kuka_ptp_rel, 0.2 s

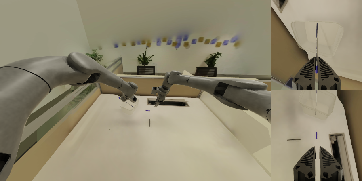R joints 27 -41 -86 -81 14 -47 60, 638 -175 117, 18 16 -97, 97 -20 14, 18. L joints -51 9 135 -84 -23 55 -34, 703 162 129, 56 31 -77, -80 45 -40, 8. Base. Camera 47 26 672, 84 0 -54, 0 -100 -1

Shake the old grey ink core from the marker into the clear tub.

R: GRIP(19.3)
L: PTP_REL {A1 1.12, A2 -4.93, A3 2.23, A4 3.20, A5 1.00, A6 2.02, A7 -2.57}
L: GRIP(0.0)
